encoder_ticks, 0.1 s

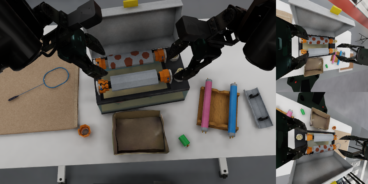R joints -80 -46 83 -91 -26 25 60, 521 -104 186, 3 52 -86, 98 14 12, 56. L joints -79 44 -75 -95 33 51 -56, 528 102 204, 8 -50 -87, -99 -16 0, 65. Camera 152 5 824, 41 0 -91, -2 -100 -1
1135,1524,2994,1012,1754,2329,2734,56,1146,2553,1195,962,2421,2627,1413,65

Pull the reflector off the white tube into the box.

1168,1508,3001,986,1772,2311,2679,56,1149,2474,1182,1062,2402,2602,1407,66
